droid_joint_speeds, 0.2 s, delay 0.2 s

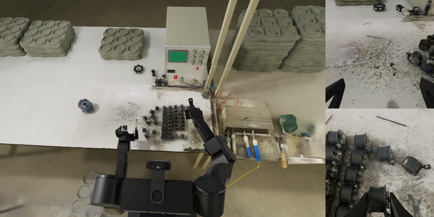R joints -42 23 43 -72 -41 -14 60, 594 -188 67, 53 13 -84, 23 -97 0, 27. L joints -3 -6 2 105 4 0 -31, 453 233 93, 95 1 -32, 0 -100 -2, 99. Camera -95 -35 1268, 51 3 -86, 3 -100 -1

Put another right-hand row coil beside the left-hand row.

[0.01, -0.01, 0.01, 0.00, 0.00, -0.01, -0.01, 0.88, 0.00, 0.00, 0.00, 0.00, 0.00, 0.00, 0.00, 0.01]
